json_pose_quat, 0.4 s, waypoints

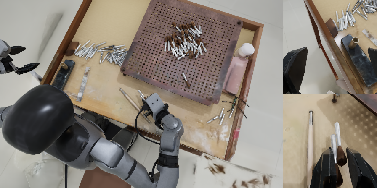R 225 -158 39, 36 73 -57, 89 -45 -2, 17. L 162 285 139, 77 -29 -57, -34 -94 1, 80. Camera 87 -193 749, 21 9 -97, 44 -90 1
{"right": {"position": [0.225, -0.158, 0.039], "rotation": [0.247, -0.758, -0.461, -0.390], "gripper": 0.017}, "left": {"position": [0.162, 0.285, 0.139], "rotation": [0.085, 0.874, -0.151, 0.454], "gripper": 0.080}}

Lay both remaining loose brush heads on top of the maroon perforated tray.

{"right": {"position": [0.227, -0.159, 0.067], "rotation": [0.248, -0.760, -0.439, -0.409], "gripper": 0.000}}
